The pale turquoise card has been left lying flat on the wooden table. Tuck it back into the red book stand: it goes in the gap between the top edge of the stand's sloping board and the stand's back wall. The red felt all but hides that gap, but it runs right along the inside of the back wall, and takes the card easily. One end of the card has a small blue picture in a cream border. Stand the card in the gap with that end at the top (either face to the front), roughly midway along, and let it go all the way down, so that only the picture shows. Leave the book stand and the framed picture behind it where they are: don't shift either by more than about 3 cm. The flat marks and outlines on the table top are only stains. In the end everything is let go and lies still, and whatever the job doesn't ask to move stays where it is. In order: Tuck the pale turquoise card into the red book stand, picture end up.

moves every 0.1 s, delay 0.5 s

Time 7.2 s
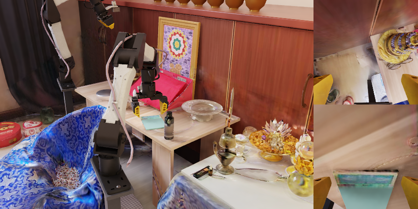C523 R491636545504599489597498525094 L433566694543589515538497408094

R499503500
R499505499
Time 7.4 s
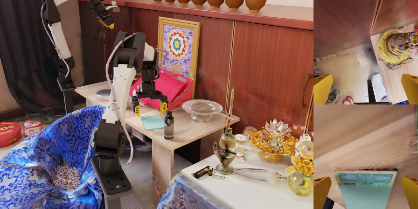C523 R491636545505599490597498525094 L433566694543589515538497408094

R499506498498500501500
R499506498
R500507498
R500509498497500501500
R499509498497500501500
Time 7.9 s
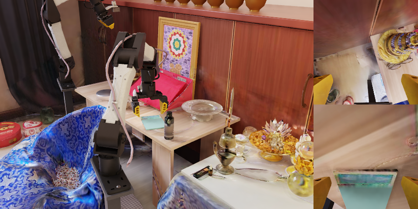C523 R491636545505599490597498525094 L433566694543589515538497408094

R499509498
R499509498
